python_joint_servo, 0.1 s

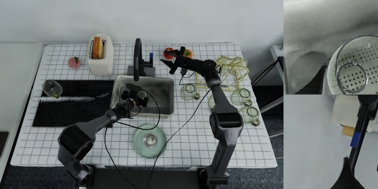R joints 2 122 -105 81 54 68, 543 -87 249, 49 83 -25, -86 42 -29, 39. L joints -37 106 -61 62 13 -75, 403 51 78, 64 -23 -73, -33 -95 1, 90. Camera 9 -1 937, 42 3 -91, 3 -100 -2
right.servo_j([0.041, 2.130, -1.837, 1.419, 0.936, 1.192])
right.gripper.move(0.039)
left.servo_j([-0.643, 1.846, -1.073, 1.079, 0.235, -1.314])
left.gripper.move(0.090)

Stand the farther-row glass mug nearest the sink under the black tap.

right.servo_j([0.048, 2.144, -1.854, 1.419, 0.931, 1.191])
left.servo_j([-0.649, 1.832, -1.070, 1.042, 0.251, -1.273])
left.gripper.move(0.100)
